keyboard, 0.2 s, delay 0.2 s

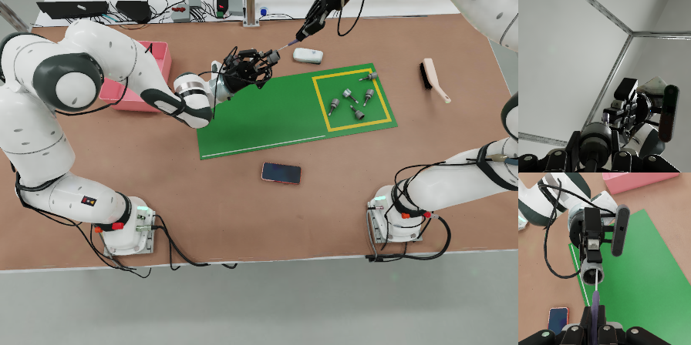R 129 582 618, -54 83 -16, 13 27 96, 10. L 46 653 600, 84 -51 18, -53 -73 42, 32. Camera 1018, 1 95 31, 100 -1 0

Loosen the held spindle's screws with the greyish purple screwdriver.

R> f1 x10 L> x32
